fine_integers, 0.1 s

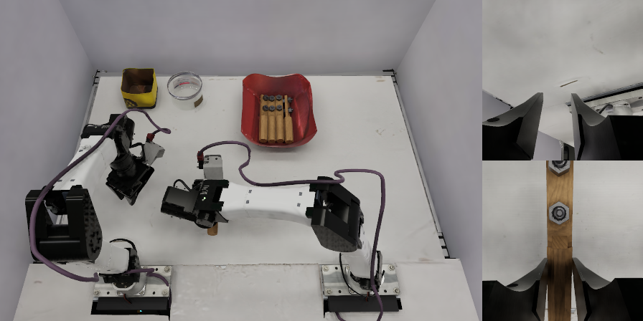R 175 91 109, 61 0 -79, 2 -100 2, 27. L 212 330 104, -1 1 -100, -51 -86 0, 35. Camera -164 18 978, 49 0 -87, -1 -100 0
17512,9054,10905,29635,333,10089,2720,21171,33004,10369,-30277,8281,182,3459

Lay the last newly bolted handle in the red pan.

20031,7698,15032,29804,515,10104,0,21161,33020,10371,-30268,8287,192,3544
